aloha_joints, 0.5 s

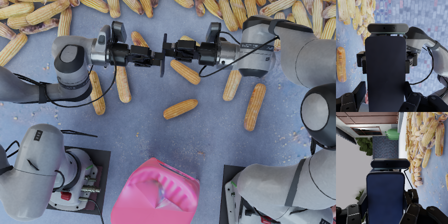R joints -24 26 37 -138 94 107 -72, 427 34 322, 0 100 1, 0 1 -100, 61. L joints 85 87 -72 -153 -11 156 27, 391 40 319, -1 -100 0, 0 0 100, 66. Camera 71 -16 1304, 15 2 -99, 11 -99 0
[1.476, 1.517, -1.256, -2.666, -0.196, 2.724, 0.476, 0.75, -0.425, 0.456, 0.651, -2.400, 1.644, 1.869, -1.249, 0.69]

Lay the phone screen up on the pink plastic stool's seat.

[1.576, 1.450, -1.256, -2.664, -0.224, 2.608, 0.499, 0.97, -0.426, 0.450, 0.651, -2.402, 1.638, 1.879, -1.244, 0.24]
